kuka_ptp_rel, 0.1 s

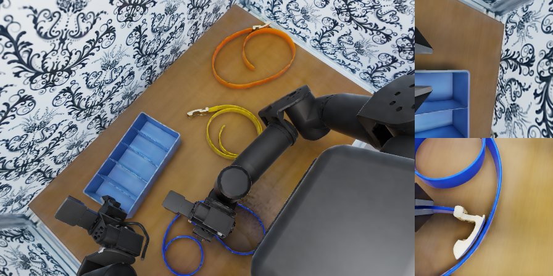R joints -30 -19 83 -111 -118 18 -81, 153 97 42, -3 22 -98, 23 -95 -22, 4. L joints 6 12 4 -130 56 75 50, 413 240 118, 63 10 -77, 16 -99 0, 41. Camera 176 51 840, 19 -22 -96, -76 -65 0

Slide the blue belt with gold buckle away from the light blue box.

R: PTP_REL {A1 0.40, A2 -4.25, A3 0.77, A4 -3.70, A5 0.76, A6 -0.98, A7 0.84}
R: GRIP(0.0)
L: GRIP(40.0)
